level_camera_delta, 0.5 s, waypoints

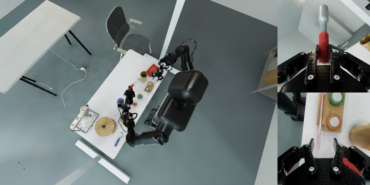R 196 1221 537, -21 94 -26, -91 -10 41, 52. L -76 1001 363, 10 -20 98, 62 78 10, 26. Camera 1297, 0 95 30, 100 0 0

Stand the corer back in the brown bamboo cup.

R453437487536460544504 L500500500500500500480
